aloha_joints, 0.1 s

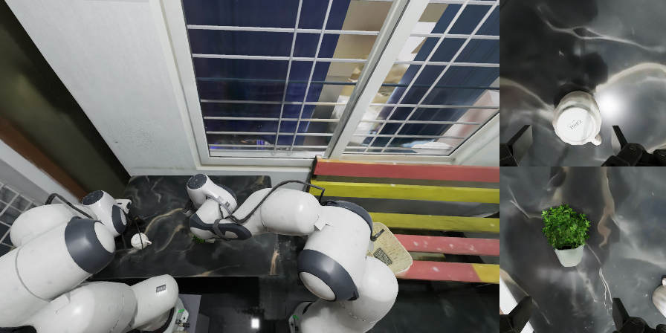R joints 26 12 28 -121 -10 128 -8, 337 137 173, 1 -6 -100, 93 -37 3, 88. L joints 25 -8 13 -160 4 152 -12, 296 533 93, 0 -1 -100, 73 -69 0, 88. Camera -47 -20 1081, 64 0 -77, 4 -100 3
[0.444, -0.135, 0.219, -2.800, 0.065, 2.648, -0.214, 1.00, 0.449, 0.202, 0.495, -2.112, -0.177, 2.228, -0.143, 1.00]

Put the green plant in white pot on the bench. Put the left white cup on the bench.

[0.444, -0.135, 0.219, -2.800, 0.065, 2.648, -0.214, 1.00, 0.500, 0.345, 0.489, -1.970, -0.246, 2.165, -0.126, 1.00]
